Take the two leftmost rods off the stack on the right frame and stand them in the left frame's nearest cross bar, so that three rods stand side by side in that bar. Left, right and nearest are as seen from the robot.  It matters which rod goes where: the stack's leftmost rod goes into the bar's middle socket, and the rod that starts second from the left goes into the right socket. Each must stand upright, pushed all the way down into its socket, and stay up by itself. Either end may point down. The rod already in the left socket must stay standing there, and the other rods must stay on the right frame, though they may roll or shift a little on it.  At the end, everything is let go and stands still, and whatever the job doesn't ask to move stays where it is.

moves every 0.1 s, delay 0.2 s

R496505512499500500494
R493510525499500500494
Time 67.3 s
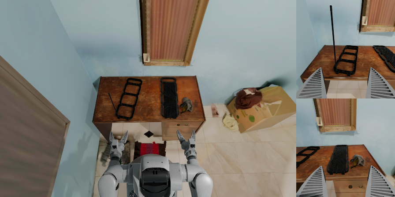C559 R571811367502533594600499498119e553764203 L443814361495536593600501505119e444759199

R487515544499500500484
R484520557498500500488
R482520564499499500483
R482519566499499499489
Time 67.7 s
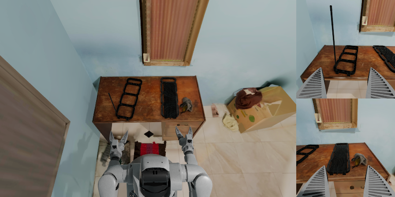C559 R568817378503536593600499497102e554778213 L443814361495536593600501505119e444759199

R482519566499500499482
R483518566499500500488
R483520565498500500481
R482520564498500500488
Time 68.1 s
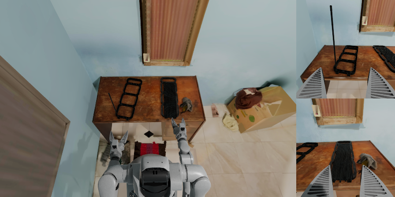C559 R560828402502539592600498498077e554799239 L443814361495536593600501505119e444759199

R482520564498500500480
R482521564498500499487
R481521563497500499478
R481520564498500500485
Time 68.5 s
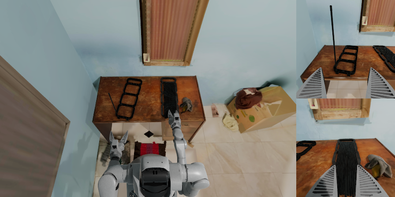C559 R553839426502543590600498498048e550807264 L443814361495536593600501505119e444759199

R481519564498500500481
R482521564497500500489
R483522563497500500495e498482568
R485523563497500500500e500475569
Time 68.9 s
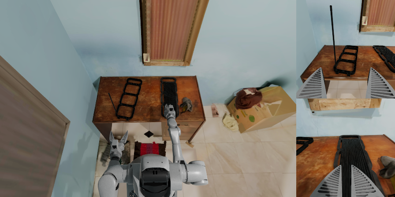C559 R546850447503548588600498498022e546806286 L443814361495536593600501505119e444759199

R489520552497500499500
R491515543497500499500
R495510529498500500500
R498505520498500501500
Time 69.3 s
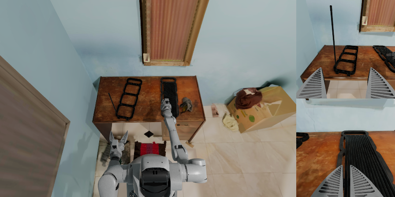C559 R539865470503554584600496499016e544796313 L443814361495536593600501505119e444759199

R499502511
R498497506
R499497503
R499498502
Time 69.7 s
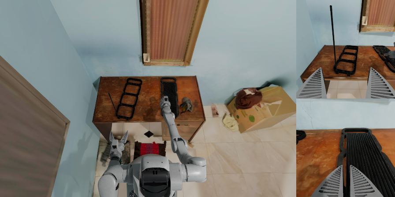C559 R539868476503557582600496499016e544789324 L443814361495536593600501505119e444759199

R499498501
R499498501
R500498501
hold
hold
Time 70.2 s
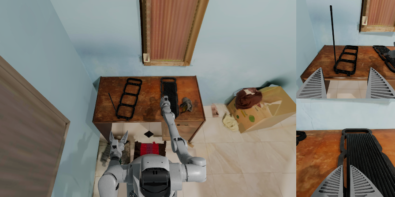C559 R538868477503557582600497499016e544789324 L443814361495536593600501505119e444759199

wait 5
R499502498
R498503497501501499500
R498506497
R498507497
R499507497
R499505498
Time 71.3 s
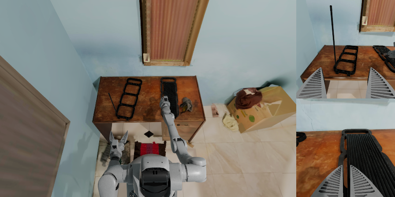C559 R538868476503556583600497498016e543789323 L443814361495536593600501505119e444759199

R499505498
R499505498e506503499
R500505498e506503499
R505505499
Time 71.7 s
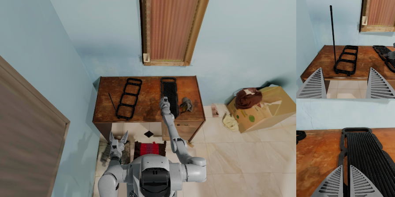C559 R537870476503556583600497498016e543790323 L443814361495536593600501505119e444759199

R500500500500500500500
R500500500
hold
R501502499
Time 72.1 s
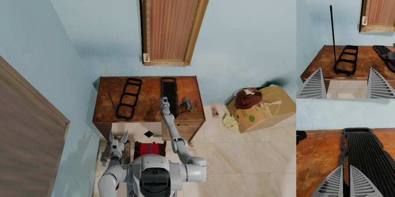C559 R537870476503555583600497498016e544790323 L443814361495536593600501505119e444759199

R501506497
R501510495498500499500
R500509496
R500508496
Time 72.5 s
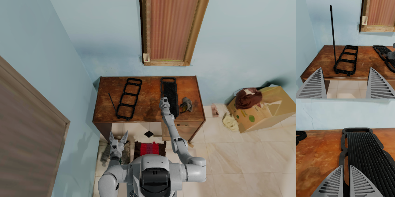C559 R537870476503555583600497498016e544790323 L443814361495536593600501505119e444759199

R500508495498500499513
R500508494498500499513
R501508493498500499521
R501508492498500499516
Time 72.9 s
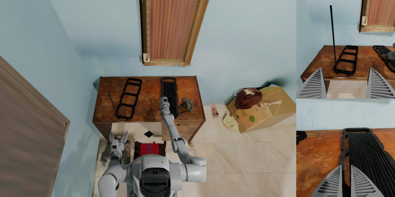C559 R537870476503555583600497498024e544790324 L443814361495536593600501505119e444759199

R501508492499500499522
R502508492499500499516
R502508493498500499509
R502507494
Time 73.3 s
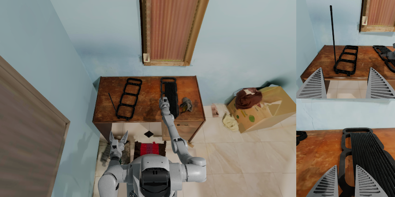C559 R537870476503555584600498498050e544790323 L443814361495536593600501505119e444759199

R502500497e507503499
R502493500e507503500
R508494502499500499463
R509495504500500499463
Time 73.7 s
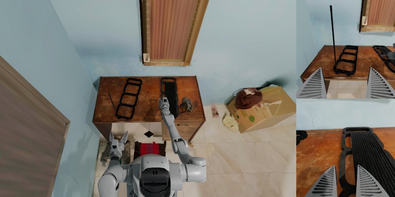C559 R536870475503556583600498498055e545791322 L443814361495536593600501505119e444759199

R505498502500500499482
R502499501
hold
hold
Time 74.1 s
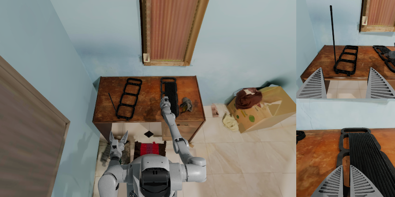C559 R539869476504556582600497498017e547792323 L443814361495536593600501505119e444759199

hold
R502499500
R504499500501501500500
R503501500
R503505499
R502507499
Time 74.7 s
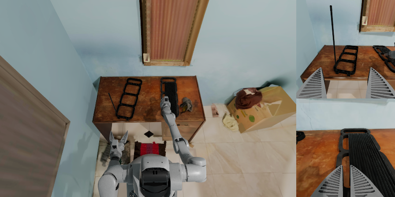C559 R540868476504556583600497498017e547792323 L443814361495536593600501505119e444759199

R501507499
R500505499
R499506497
R499505497
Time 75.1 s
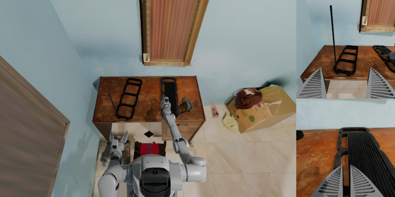C559 R540870476505556583600497497017e547792323 L443814361495536593600501505119e444759199

R499505497
R496505495
R493505494
R491505493
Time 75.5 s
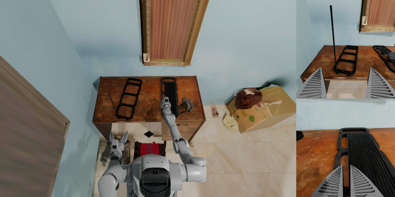C559 R541870476505555583600497497017e547792323 L443814361495536593600501505119e444759199

R490505492
R490505491
R490505491
R493505494
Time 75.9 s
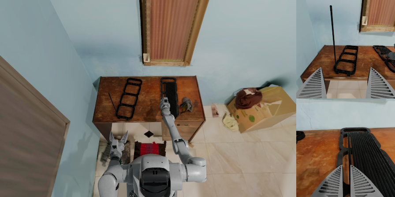C559 R538870474505555583600497496017e546792321 L443814361495536593600501505119e444759199

R495504495
R497497498
R498491500
R504492505
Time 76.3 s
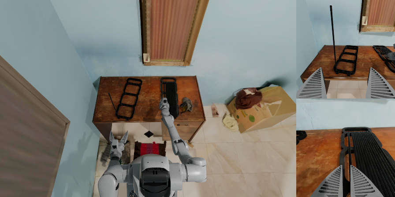C559 R537870473504555583600497496017e546793320 L443814361495536593600501505119e444759199

R511498508
R510499507e508497508
R505497504
R502498502
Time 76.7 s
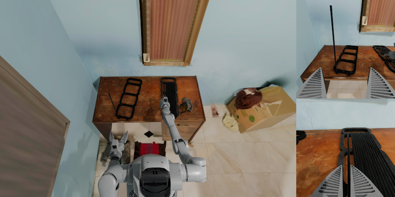C559 R538868475504556583600497497017e546792321 L443814361495536593600501505119e444759199

hold
R499498501
R498498501
hold
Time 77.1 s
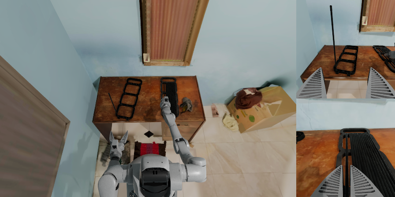C559 R539868475504556583600497497017e548792322 L443814361495536593600501505119e444759199

hold
hold
hold
R500502501
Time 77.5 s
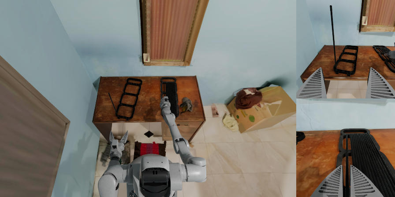C559 R539868476505556583600497497017e548792322 L443814361495536593600501505119e444759199

R500505501
R499507501
R498507500
R498504500
R499504500
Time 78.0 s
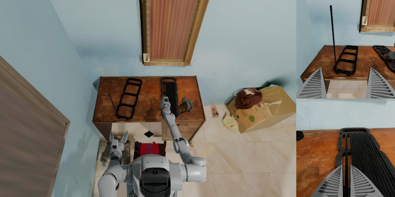C559 R540870476505556583600496496017e547791323 L443814361495536593600501505119e444759199

R499504500
R498504500
R497503500
R497503500
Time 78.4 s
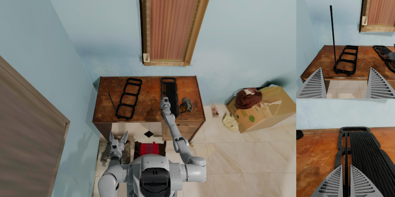C559 R540871476505556583600497496017e547791324 L443814361495536593600501505119e444759199

R498503499
R499502499
R499501499
R499502499499500500496
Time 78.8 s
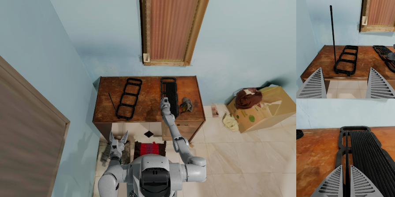C559 R539872476505556583600497496017e547790324 L443814361495536593600501505119e444759199

R500502498
R500501499499500500484
R501501499500500500486
R501502498500500500494
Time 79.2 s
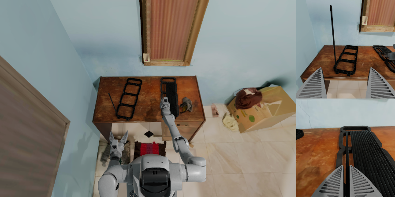C559 R539872476504556583600497497010e547790324 L443814361495536593600501505119e444759199

R501502499500500500494
R501502499499500500494
R501502499
R501502499
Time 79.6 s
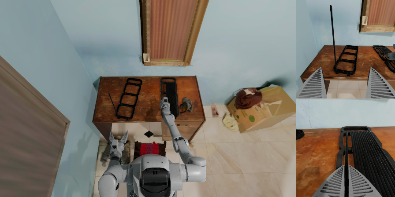C559 R539872476504556583600497497007e547791324 L443814361495536593600501505119e444759199

R501502499
R501502499
R501502499
R501502499
R501502499
R501502499
R501495497
R501488495
R500477493499493494494
R499472491497487488494
R496464489496481483494
R493458488496477481494
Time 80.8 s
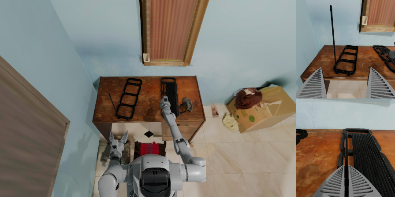C559 R538866474502557582600491504007e550794321 L443814361495536593600501505119e444759199

R490455488497476480494
R489452490499477480494
R484452491500476480494
R482452492500475481494
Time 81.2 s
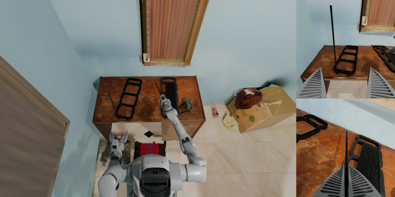C559 R531852466491563577587468537007e563795322 L443814361495536593600501505119e444759199

R480452494501475482494
R479451495503476482494
R475454495504475482494
R472455496504474483494
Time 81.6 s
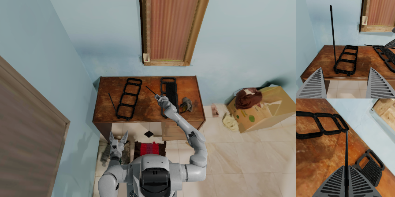C559 R521840459481568571561451562007e577788329 L443814361495536593600501505119e444759199

R467455498505473484494
R464456498506473485494
R461461496507472486494
R460464496507472486494
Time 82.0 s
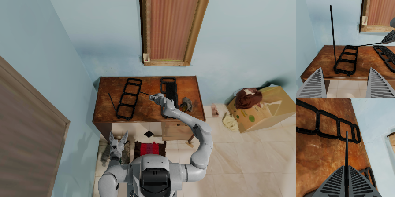C559 R507828451472572563515438577007e588771340 L443814361495536593600501505119e444759199

R460470494507472486494
R459473495507471487494
R459478494507471487494
R460481494508471488494e487483511
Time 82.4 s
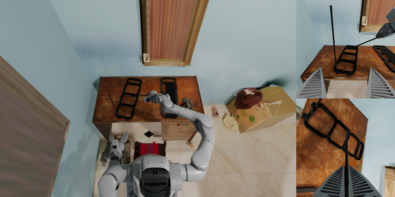C559 R493818447463574556472433569007e589758347 L443814361495536593600501505119e444759199

R460485494508470488494e484487510
R461491492508470489494
R463494492509470489494
R464495493510470490494
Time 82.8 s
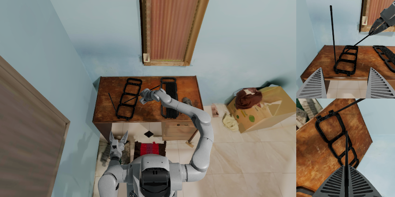C559 R480813444454576547437435543007e584751351 L443814361495536593600501505119e444759199

R466496494510470491494
R468499494510470491494
R472501494511471492494
R473502493512471492494
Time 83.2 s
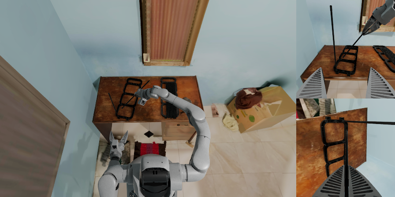C559 R468813443447576537419442504007e574746354 L443814361495536593600501505119e444759199

R477505493512471493494
R479505492512470494494
R485505492510476495494
R487502493508481496494
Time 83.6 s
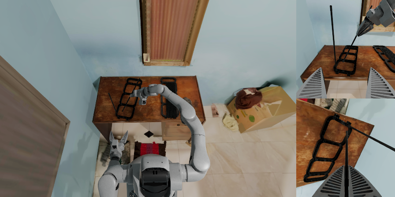C559 R460815443441576528421454460007e561741356 L443814361495536593600501505119e444759199

R490503495505488498494e475501495
R491504495502494499494
R494507493499497500494
R498505495
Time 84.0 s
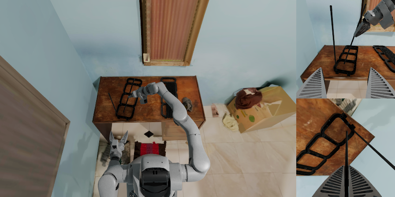C559 R456816442439576523431463438007e550740354 L443814361495536593600501505119e444759199

R500503496e502498501
R501503496e504498501
R498497500
R499498501
